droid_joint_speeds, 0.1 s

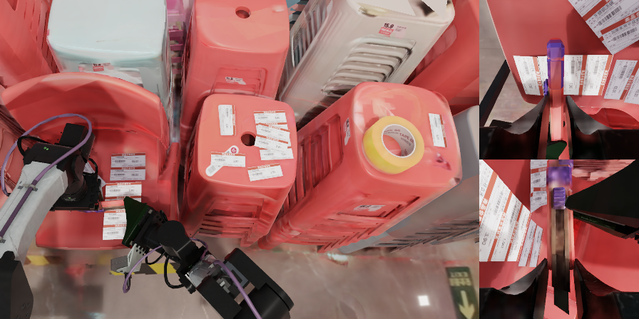R joints 41 119 39 62 -16 -97, 359 80 91, 51 81 -29, 12 27 96, 29. L joints -10 118 91 -67 -3 -99, 366 158 91, -6 7 -100, 100 -2 -6, 18. Camera 141 -26 975, 35 -18 -92, -7 -98 17

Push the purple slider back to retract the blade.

[-0.02, -0.02, 0.02, -0.08, -0.04, 0.00, 1.00, -0.32, 0.26, 0.37, -0.40, -0.63, -0.34, 0.79]
